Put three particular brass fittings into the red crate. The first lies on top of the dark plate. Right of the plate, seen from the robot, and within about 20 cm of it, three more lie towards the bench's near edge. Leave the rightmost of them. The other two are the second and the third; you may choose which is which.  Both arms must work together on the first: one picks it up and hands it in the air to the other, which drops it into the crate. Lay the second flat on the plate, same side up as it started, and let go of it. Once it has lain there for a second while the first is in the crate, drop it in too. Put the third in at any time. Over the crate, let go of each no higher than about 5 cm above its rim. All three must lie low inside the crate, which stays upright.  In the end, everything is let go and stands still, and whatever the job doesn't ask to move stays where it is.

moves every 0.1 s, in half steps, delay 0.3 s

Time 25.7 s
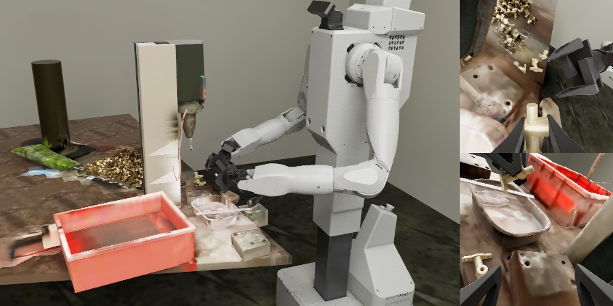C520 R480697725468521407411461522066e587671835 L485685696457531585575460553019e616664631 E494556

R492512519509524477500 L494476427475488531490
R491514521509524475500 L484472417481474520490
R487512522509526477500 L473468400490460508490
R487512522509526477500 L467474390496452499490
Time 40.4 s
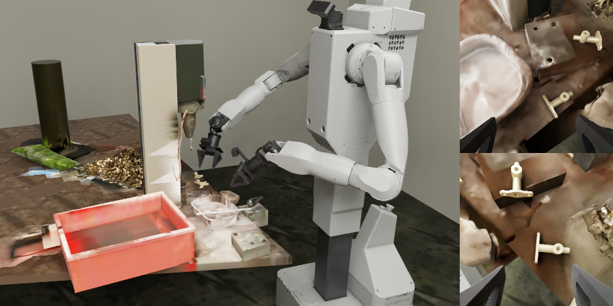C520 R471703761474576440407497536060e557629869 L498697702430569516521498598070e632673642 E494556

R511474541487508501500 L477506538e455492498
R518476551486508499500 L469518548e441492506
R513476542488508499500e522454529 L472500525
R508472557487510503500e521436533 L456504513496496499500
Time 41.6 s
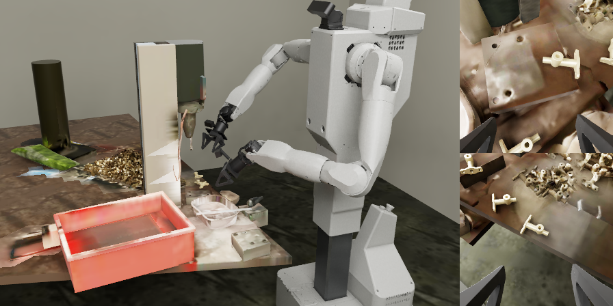C520 R471694799453564440420498560060e566596887 L482702716431571513519501598070e609671647 E494556

R505474554487512503500 L478502524500502498500
R506474548487512503500 L470500508
R503478542491508502500 L478502516
R500476518491504502500 L487502520
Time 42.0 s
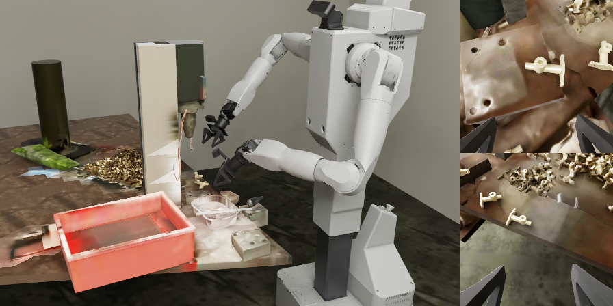C520 R471691810446560441426500567060e565584888 L480704722432572514521500598070e603670649 E494556

R499478506491502502500 L492502517e476488499
R503486495492500500500 L496502507e481488492
R505488487492498500500 L494496499
R504488482492498500500 L492494490
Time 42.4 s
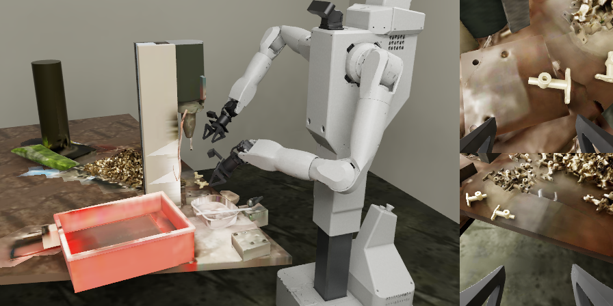C520 R471689819442558443430499571060e564576888 L477705725432572514520499598070e600670651 E494556

R502486482494498501500 L499500494
R502486482494498501500
R502486480494498501500
R501490486
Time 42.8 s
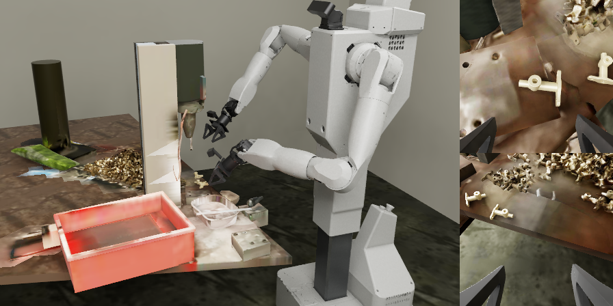C520 R471689820442558443430500571060e564575888 L476705726432572515521499598070e598669650 E494556

R502494490
R499494494
R499494496
R500496498
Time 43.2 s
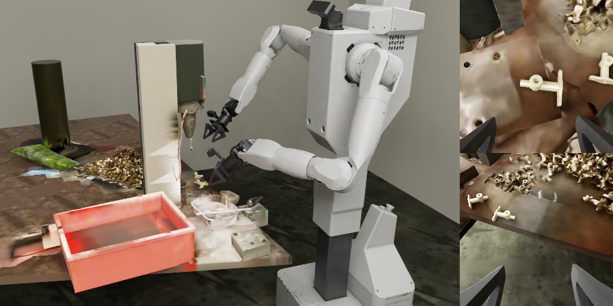C520 R471689819442557442430501571060e564575888 L476705726432572515521499598070e598669650 E494556

hold
hold
hold
hold
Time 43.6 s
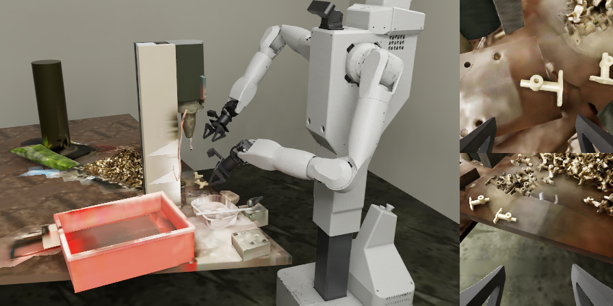C520 R471688818442557441430501571060e564575888 L476705726432572515520500598070e597668650 E494556

L484504507500508500500
L471510512500516500500
L456514513498518500500
L448512511500518502500e438462484
L457516509500510502500e448468493
L465514509
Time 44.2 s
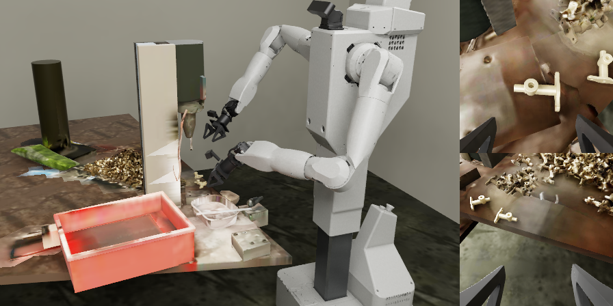C520 R471688818442557441430501571060e564575888 L473708727434573520528499596070e594666649 E494556

L474508507
L487512513
L497506514
L500502508
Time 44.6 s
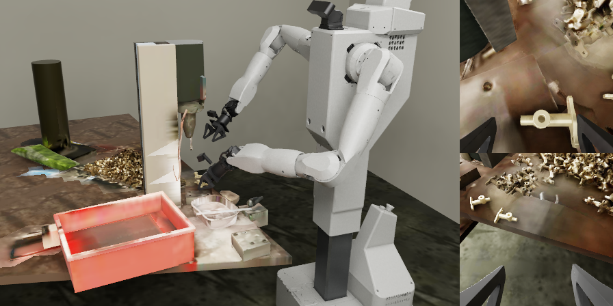C520 R471688818442557441430501571060e564575888 L465711727434572521531501595070e586662648 E494556

L505504507
L505504507
L505504507
L505502505
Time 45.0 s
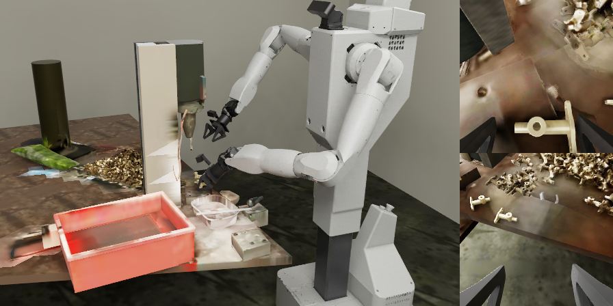C520 R471688818442557441430501571060e564575888 L464712728434572522532501595070e585662649 E494556

L503502505
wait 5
L502498500500500500460
L500498500500500500460
L502498502500500498460
L502498500500500500460
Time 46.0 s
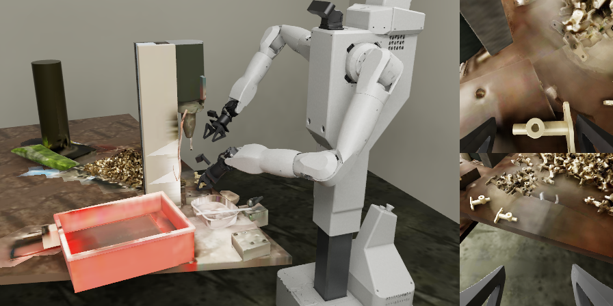C520 R471688818442557441430501571060e564575888 L464712728434572522532501595057e585662649 E494556

L502498500500500500460
L502498500500500500460
hold
hold
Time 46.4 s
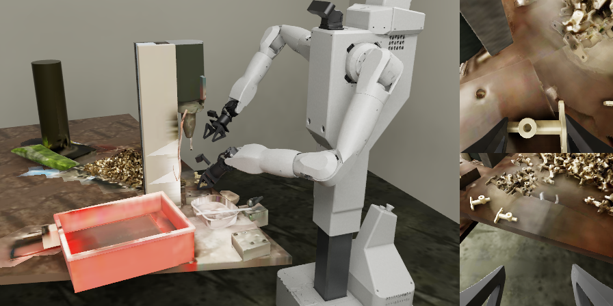C520 R471688818442557441430501571060e564575888 L464712728434572522532500595048e586662649 E494556

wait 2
L516484493
L529468488
L531444460501498504490
L522434419498494508490
L498438377499488512490
L478444356499486514490
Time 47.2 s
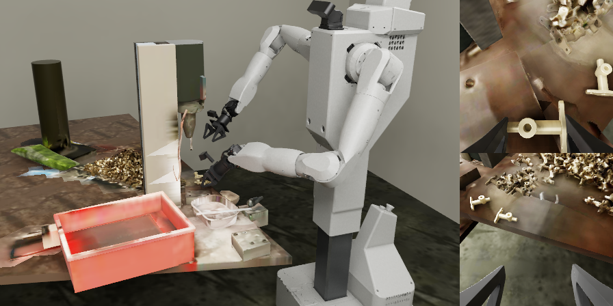C520 R471688818442557441430501571060e564575888 L471708730435572525534498594048e589662645 E494556

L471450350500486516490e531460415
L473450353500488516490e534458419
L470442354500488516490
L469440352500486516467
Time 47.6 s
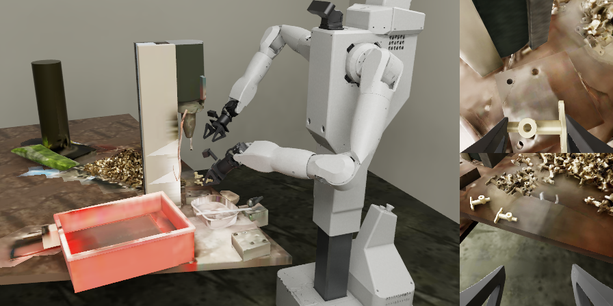C520 R471688818442557441430501571060e564575888 L470699706429567520527500596048e597658632 E494556

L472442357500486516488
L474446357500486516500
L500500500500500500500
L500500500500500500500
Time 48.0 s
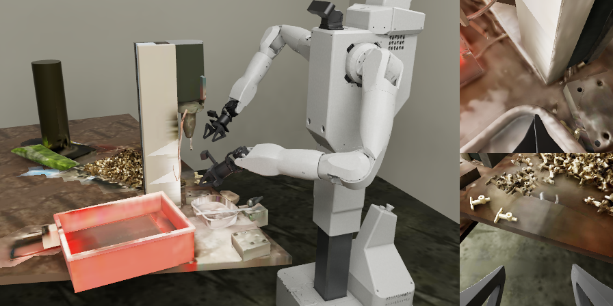C520 R471688818442557441430501571060e563575888 L465690679421559515519500598000e603652620 E494556

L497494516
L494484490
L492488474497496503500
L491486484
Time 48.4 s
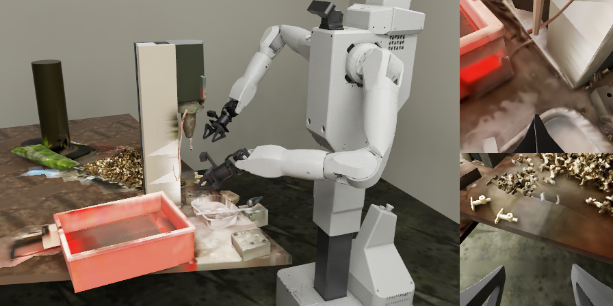C520 R471689818442557441429501571060e563575888 L466688677420558517519497598000e605650616 E494556

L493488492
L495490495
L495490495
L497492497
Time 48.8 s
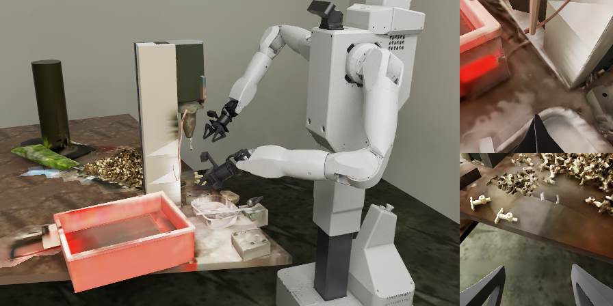C520 R471689818442557441429501571060e563575888 L465688674420558515518499598000e606650616 E494556

L498496498
hold
hold
hold
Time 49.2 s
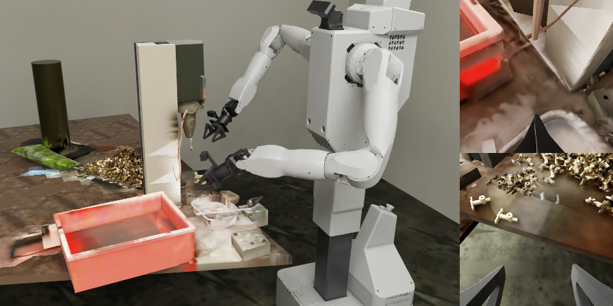C520 R471689818442557441429501571060e563575888 L465687673419557515517499598000e606650616 E494556

L509508516499498494540
L515518532498498489540
L529532564498498481540
L537538590498498479520
L549550611502498474507
L555560615500498471500
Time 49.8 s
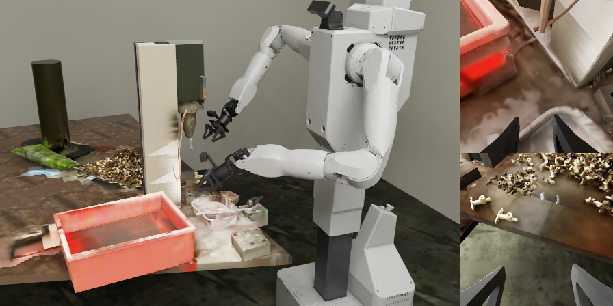C520 R471689818442557441429501571060e563575888 L466689674422562509513502599043e605652619 E494556

L547552601499498475500
L539540591500500480500
L530530568502500484500e484514535
L523524552501500486500e483504523
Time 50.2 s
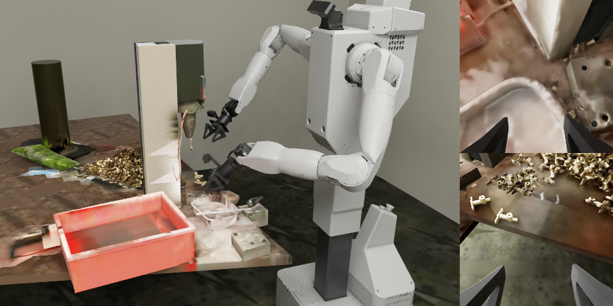C520 R471689818442557441429501571060e563575888 L475699692433574505510502599049e602658629 E494556

L516518530500500490500
L503504515
L500500510
L503500507e492494498
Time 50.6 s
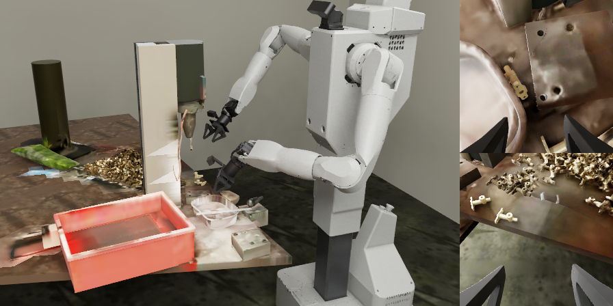C520 R471689818442557441429501571060e563575888 L481706704441581506510500600049e600662635 E494556

L503500505e492494498
hold
hold
L499498504
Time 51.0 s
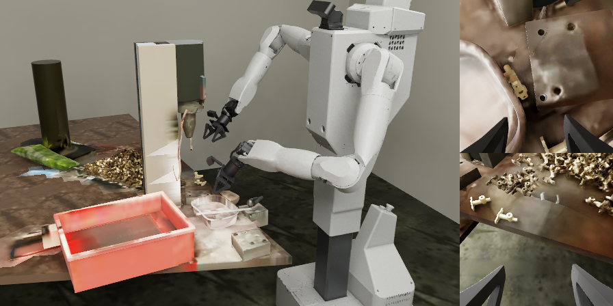C520 R471689818442557441429501571060e563575888 L481706704441581506510500600049e599662636 E494556

L501498504
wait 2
L497500497498510498477
L493498494498522498477
L487496485498538500488
L483494467498544502500e457412415
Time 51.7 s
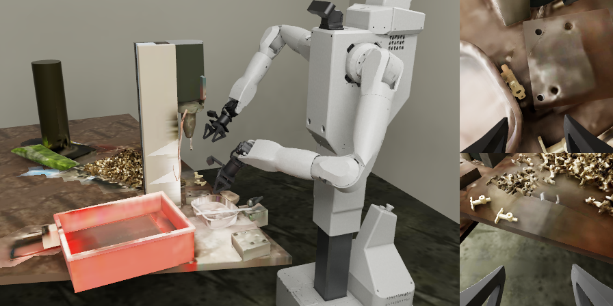C520 R471688818442557441429501571060e563575888 L481706706442581508512499599039e598660634 E494556

L479492458495546503500e450400413
L473486463497550503500e443396424
L472486467497556503500e441394436
L470488469497560503500e438396447
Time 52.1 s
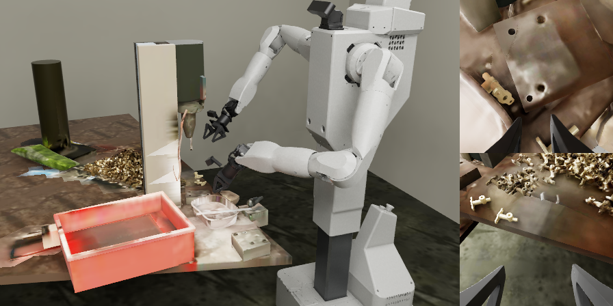C520 R471688818442557441429501571060e563575888 L480707705447582524538498592025e593651625 E494556

L470488471489560495500e425398467
L469488473480556489500e415402487
L468486477469550483500e402406509
L466484486462546479500e391410531
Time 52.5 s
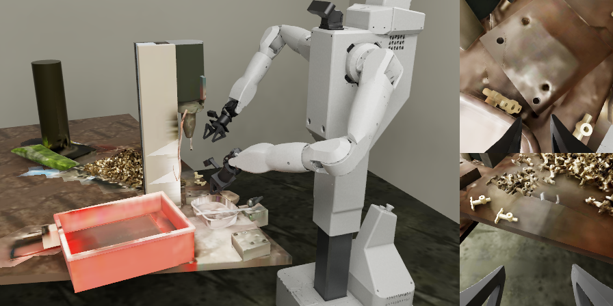C520 R471689818442557441429501571060e563575888 L478708703457582538564498576025e584637617 E494556

L467484499456542476500e384414550
L465484502454538476500e385418567
L465482509456534478500e393428575
L464480513461532481500e407438580
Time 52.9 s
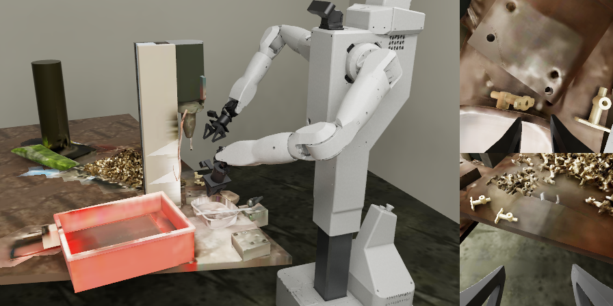C520 R471688818442557441429501571060e563575888 L476709699477592531582501557025e570624620 E494556

L472482516472524488500
L479490512479516491500
L488492508485510493500
L492500498489508495500e493514523
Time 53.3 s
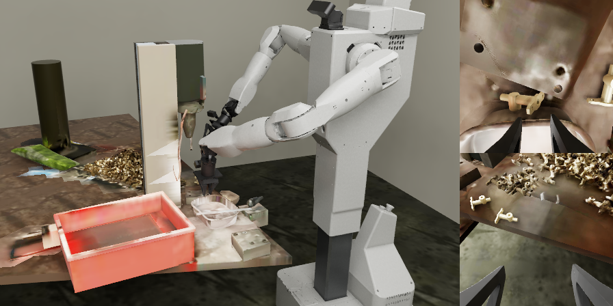C520 R471688818442557441429501571060e563575888 L471707700495600508593501537025e554614631 E494556

L496498501494504499500e504524509
L504506501
L513514497
L507508497
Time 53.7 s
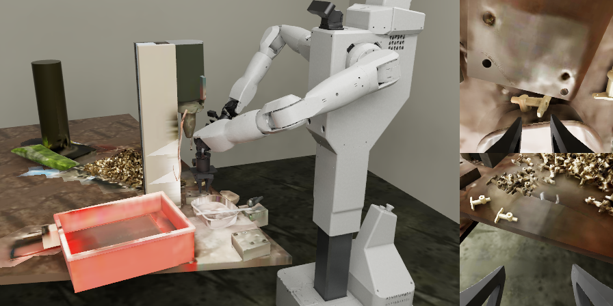C520 R471688818442557441429501571060e563575888 L468704702498600502595502531025e548611637 E494556

hold
hold
hold
hold
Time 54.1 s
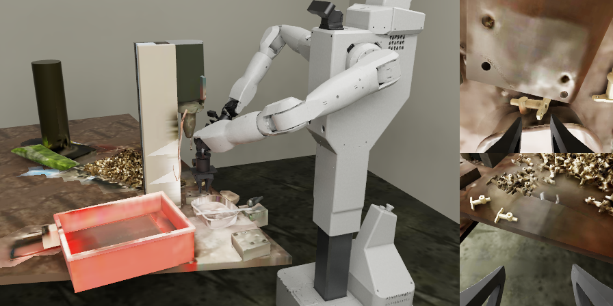C520 R471688818442557441429501571060e563575888 L470706702499600501595500531025e549613638 E494556

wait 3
L502504498500492498495
L505512497498484498495
L505520495496482499500
L508524500496486499500e483470513
L503518497496494499500
L485502501
L489502504
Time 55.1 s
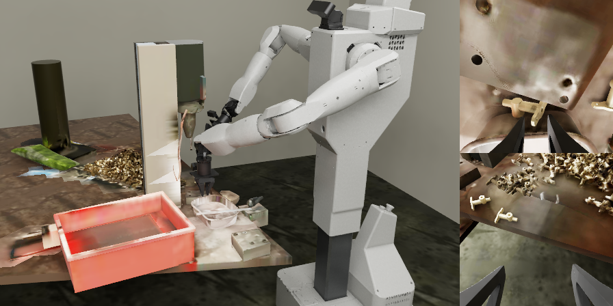C520 R471688818442557441429501571060e563575888 L473713700503600500590498543020e549614638 E494556

L495508503e510526502
L495504503e510522500
L505506503
L508506500
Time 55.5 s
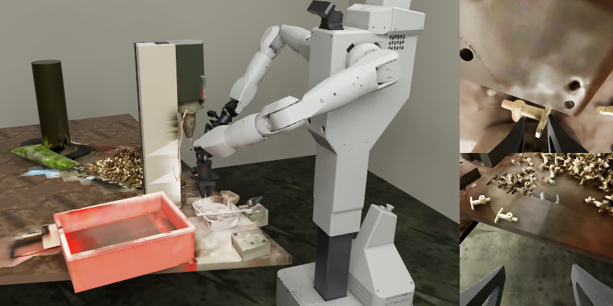C520 R471688818442557441429501571060e563575888 L470713699500600498590501543020e548613639 E494556

hold
hold
L502500500500500500480
L502500500500500500480
